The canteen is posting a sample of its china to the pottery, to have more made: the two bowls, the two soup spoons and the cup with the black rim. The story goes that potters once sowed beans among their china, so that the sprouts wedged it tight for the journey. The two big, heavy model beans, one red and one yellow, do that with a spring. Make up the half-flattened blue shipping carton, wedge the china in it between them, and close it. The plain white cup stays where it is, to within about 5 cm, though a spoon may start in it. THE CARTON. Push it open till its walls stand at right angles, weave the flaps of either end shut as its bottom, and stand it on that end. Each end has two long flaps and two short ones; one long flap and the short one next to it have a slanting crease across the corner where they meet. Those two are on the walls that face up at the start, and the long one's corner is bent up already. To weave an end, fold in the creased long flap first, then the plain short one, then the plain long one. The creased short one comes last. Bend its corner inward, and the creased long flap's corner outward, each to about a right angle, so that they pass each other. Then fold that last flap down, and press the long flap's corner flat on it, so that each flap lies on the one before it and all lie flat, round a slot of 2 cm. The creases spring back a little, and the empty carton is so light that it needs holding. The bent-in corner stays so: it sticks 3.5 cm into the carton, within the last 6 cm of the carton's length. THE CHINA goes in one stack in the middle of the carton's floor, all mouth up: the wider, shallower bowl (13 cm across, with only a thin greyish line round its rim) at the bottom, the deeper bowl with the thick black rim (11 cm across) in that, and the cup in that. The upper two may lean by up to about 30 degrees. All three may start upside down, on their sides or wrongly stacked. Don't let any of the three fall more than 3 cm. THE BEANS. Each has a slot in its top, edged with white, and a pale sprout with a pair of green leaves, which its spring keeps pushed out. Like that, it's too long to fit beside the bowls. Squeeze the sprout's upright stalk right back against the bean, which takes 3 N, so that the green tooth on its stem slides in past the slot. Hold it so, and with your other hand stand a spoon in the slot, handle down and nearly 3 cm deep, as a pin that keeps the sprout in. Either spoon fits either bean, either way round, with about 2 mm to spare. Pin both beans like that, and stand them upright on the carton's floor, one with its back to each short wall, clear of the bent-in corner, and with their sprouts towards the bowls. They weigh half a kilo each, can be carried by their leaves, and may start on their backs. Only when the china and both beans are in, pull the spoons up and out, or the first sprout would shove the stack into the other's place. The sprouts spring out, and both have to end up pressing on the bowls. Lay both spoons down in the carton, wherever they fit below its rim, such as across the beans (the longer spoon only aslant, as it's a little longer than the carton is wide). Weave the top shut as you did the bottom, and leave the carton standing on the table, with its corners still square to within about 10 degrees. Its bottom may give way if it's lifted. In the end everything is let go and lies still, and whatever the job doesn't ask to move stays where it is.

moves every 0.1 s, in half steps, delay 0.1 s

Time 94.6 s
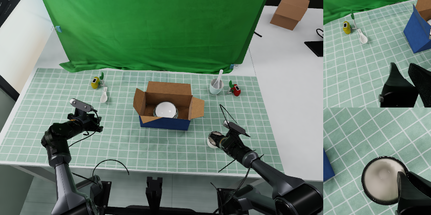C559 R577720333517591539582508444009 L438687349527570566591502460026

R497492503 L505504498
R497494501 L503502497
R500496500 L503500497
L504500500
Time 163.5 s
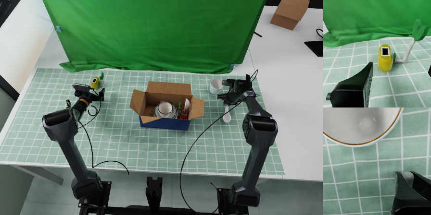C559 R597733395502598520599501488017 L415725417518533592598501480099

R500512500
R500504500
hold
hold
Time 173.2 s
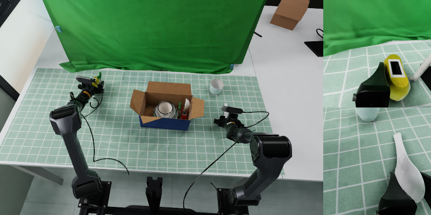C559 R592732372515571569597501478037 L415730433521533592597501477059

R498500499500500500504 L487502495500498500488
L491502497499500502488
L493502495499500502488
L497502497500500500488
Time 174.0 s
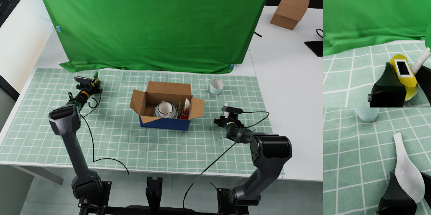C559 R592732372515571569597501477037 L413730433520533592598501478042

L501502496500500500494
L501502496500502500504
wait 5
L501470496
L500440496
L500414496
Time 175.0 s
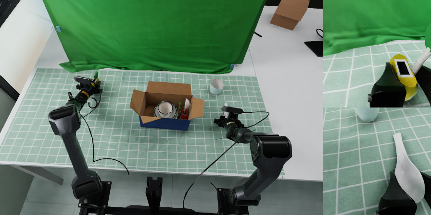C559 R592732372515571569597501477037 L413730432521535591597500478042

L498388499
L499362504510500502500
L501338509516500502500
L498364465513494499500
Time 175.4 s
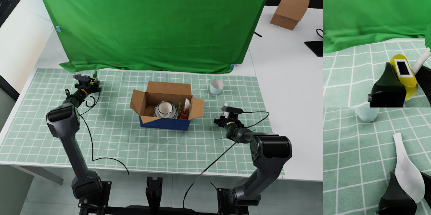C559 R592732372515571569597501477037 L413723430520542588598498479042

L494398419507486494500
L501432381503482492500
L509452367501478492500
L526454367505480493500
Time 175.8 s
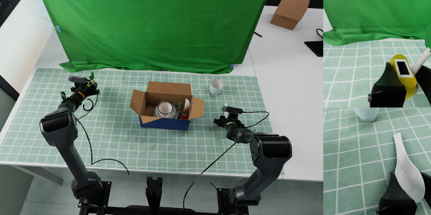C559 R592732372515571569597501477037 L414718411514548587599493488042

L541448372508482495500
L559442381513488499500
L574444387516494502500
L588446394519502505500
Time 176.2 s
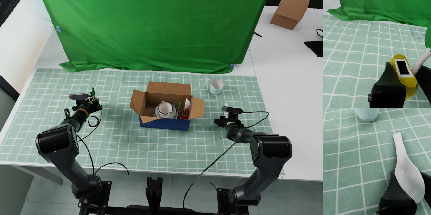C559 R592732372515571569597501477037 L423718386507552585599490497042

L593448398521508506500
L601448405524516505500
L608448410526522505500
L616446417528530504500
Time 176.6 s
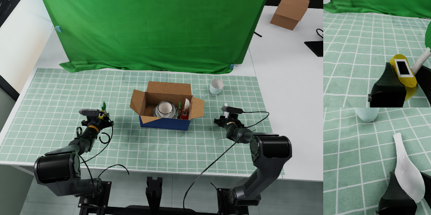C559 R592732372515571569597501477037 L440717365513551585599493489042

L619446420529536502500
L618448429528542500500
L619452433527544497500
L623452439525546496500
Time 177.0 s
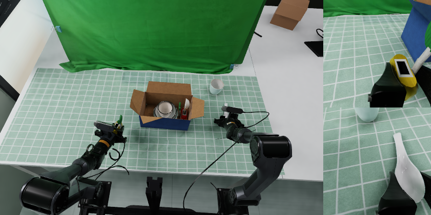C559 R592732372515571569597501477037 L460715350533547582593497464042

L625448444525546496500
L631442452524544494500
L637438459524542494500
R501480498 L647438465522538493500
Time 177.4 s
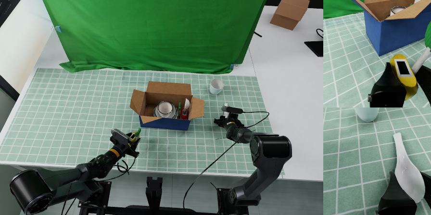C559 R592732372515571569597501477037 L481715337554547570579500438042

R501460498 L657438468520532492500
R488440493504512525500 L662438477520522492500
R473430488507526550500 L666438485520514492500
R458430482508534569500 L667440498519502490500
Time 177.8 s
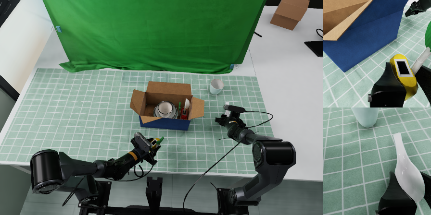C559 R591725371513570570596509473037 L506713330565547560566504425042

R454432479506540575500 L667442504517494489500
R451436478503540578500 L663446520516486487500
R447438476499538578500 L659448531514480484500
R445438475494538579500 L648450550514474480500
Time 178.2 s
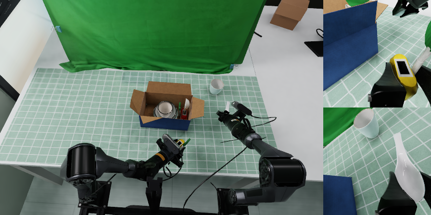C559 R584715367500571570575546453037 L533713330563546563568506427042

R444440473490538579500 L639452562512470479500
R443442468484538577500 L625454578511468476500
R442444466481536574500 L614456589511468476500
R442446466477536573500 L571470567511476481500
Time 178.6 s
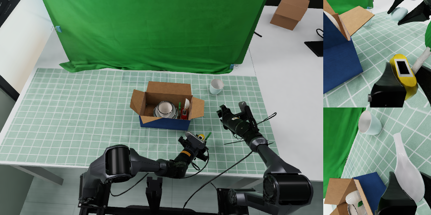C559 R575705363485572568536568436037 L556716338556542572578502438042

R440448465474536571500 L530480545512484485500
R441450463468536569500 L507488526511492487500
R440450461462536569500 L506490517511494487500
R441452459457536565500 L510488514513498488500
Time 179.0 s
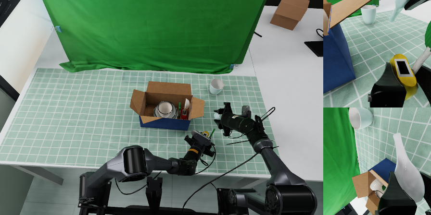C559 R567698358471574561493562422037 L559724342552541575582501442042

R441456459452534561500 L508488514513498488500
R443462458447534557500 L508490514513498488500
R448468455442534553500 L508492514513498488500
R457482456436536547500 L508492514512498490500
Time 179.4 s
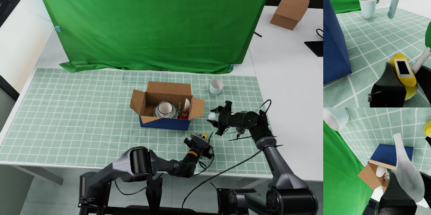C559 R559691352459577549460533415037 L559729343553539576582500443042

R461492456432536541500 L507506511509498493500
R479514465450524526500 L505502508507498494500
R495532473469512514500 L504500506
R506542479485502505500 L503500503
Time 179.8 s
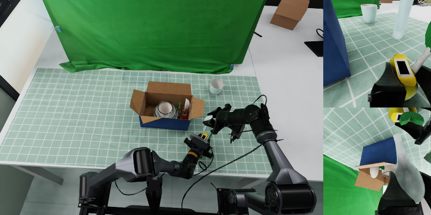C559 R555692347452580535443503418037 L560729344553534578582500443042

R511548481490500503500 L503500503
R509532488 L503500503
R504516495 L503500503
R501506498
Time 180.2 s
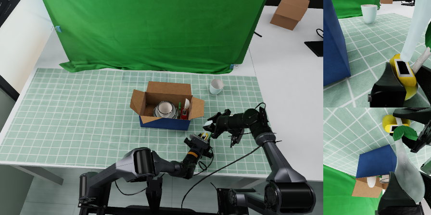C559 R556697345452581533444500417037 L560729344553533578583500444042

hold
R501504498
R499504497
R499504497
R499504497
R499504497
R499504497
R500502496
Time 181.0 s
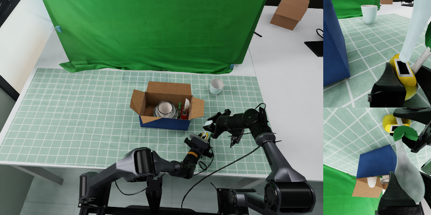C559 R556697345452581533443500418037 L560729344553533578583499444042

R500500496
R500500496
hold
R501506498495502502500
R502512501490502505500
R501510498490502503500
R501504498495502502500
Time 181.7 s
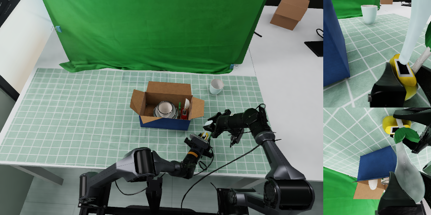C559 R557699346452582532442497419037 L560729344553533578583499444042

R497498497
R497498497
R497498497
R499498497
R500498496
R498498495
R497498497
R497498497
R498498495
R498498495
R497498497
R498498495
R498500495497498503500
R498500495
R498500493495498502500
R497504490
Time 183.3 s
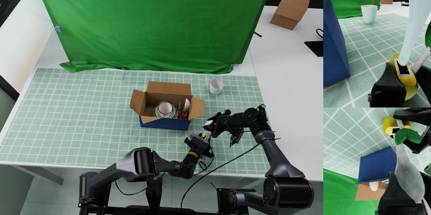C559 R557699346451581532441496419037 L560729344553533578583499444042

R496508492
R498510493
R498512493
R498520495
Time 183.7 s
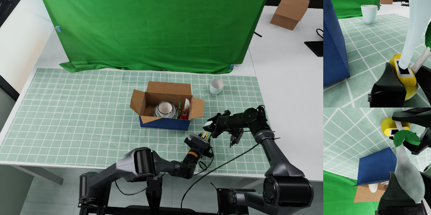C559 R557701346451582530442495419037 L560729344553533578583499444042

R500526496
R499532497
R500534496
R500528496
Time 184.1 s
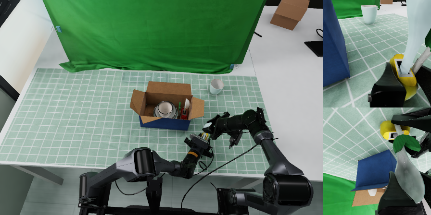C559 R556703345449581531442494419037 L560729345553533578583499444042

R500526494
R503526492
R503526492495498496500
R505526493496498494500
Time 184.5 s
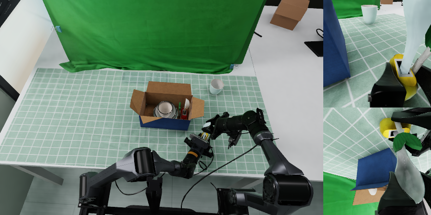C559 R556703346448580532441494419037 L560729345553533578583499444042

R505526491496498494500
R505526491496498494500
R505526493496498494500
R505526493495498496500
R507526494495498496500
R507526492496498494500
R505526491496496494500
R505526491496496494500
R505518491496498494500
R506510489496496494500
R506502489495498496500
R506494489495498496500
R508498490496498494500
R508502490498496495500
R508510490498496495500
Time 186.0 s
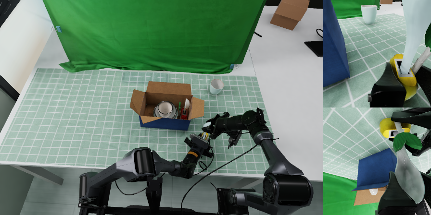C559 R556703346449580532440493420037 L560729344554533578582500443042

R505516491498496495500
R505522491498496495500
R506528489498496495500
R506526489497496497500
R506526489497496497500
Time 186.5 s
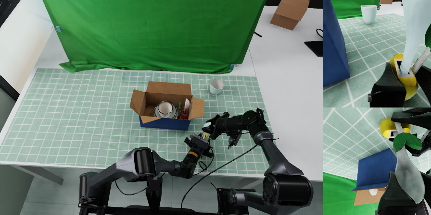C559 R556703346449580532441494420037 L560729344554533578582500443042

R506526489496496494500
R506526489496496494500
R506526489496496494500
R506526489496496494500
R506526489496496494500
R506526489496496494500
R506526489496496494500
R506526489496496494500
R506526489496496494500
R506526489496496494500
R506526489496496494500
R506514489496496494500
R506502489496496494500
R506492489496496494500
R508482490496496494500
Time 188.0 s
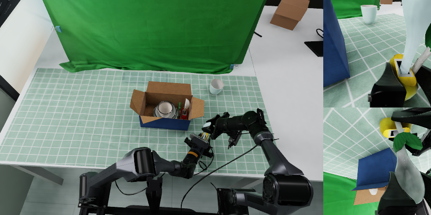C559 R556703346449580532440494420037 L560729344554533578582500443042

R507484492498506495500
R507490492500518496500
R505494493501528496500
R504498495502532494500
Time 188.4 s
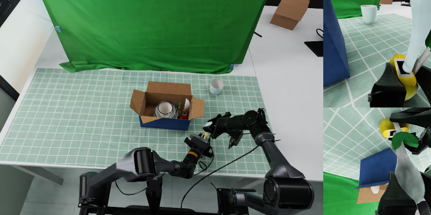C559 R557701345452581535434494425037 L560729344554533578582500443042

R503500497501522496500
R503500497501512496500
R502500494
R502498494
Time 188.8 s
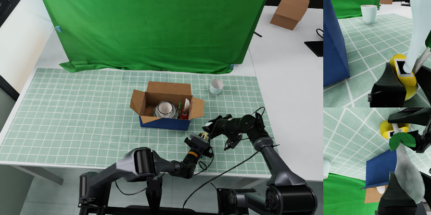C559 R557701345457581540427495432037 L560729344554533578582500443042

R504498495
R504498495
R501498496
R502498494
R502498494
R501498496
R501498496
R502498494
R502498494
R505500498505506504500
R511502500508514512500
